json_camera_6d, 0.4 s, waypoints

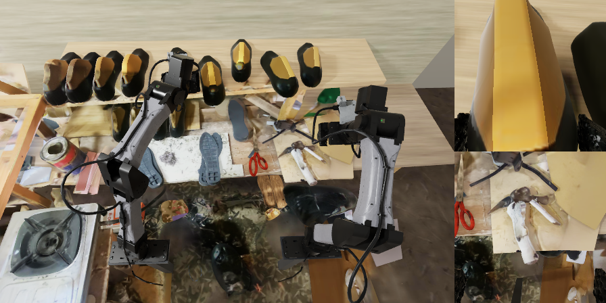R 337 -49 779, -1 3 100, 100 -4 1, 94. L -161 -261 889, -10 -47 88, 99 -8 7, 76. Camera 952, 0 -52 -85
{"right": {"position": [0.337, -0.049, 0.779], "rotation": [-0.042, -0.999, 0.030, 0.999, -0.042, 0.010], "gripper": 0.094}, "left": {"position": [-0.161, -0.261, 0.889], "rotation": [-0.036, -0.881, -0.471, 0.994, -0.079, 0.072], "gripper": 0.076}}

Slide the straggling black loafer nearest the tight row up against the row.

{"right": {"position": [0.336, -0.049, 0.779], "rotation": [-0.042, -0.999, 0.030, 0.999, -0.042, 0.010], "gripper": 0.094}, "left": {"position": [-0.262, -0.254, 0.889], "rotation": [0.031, -0.885, -0.465, 0.999, 0.035, -0.001], "gripper": 0.052}}
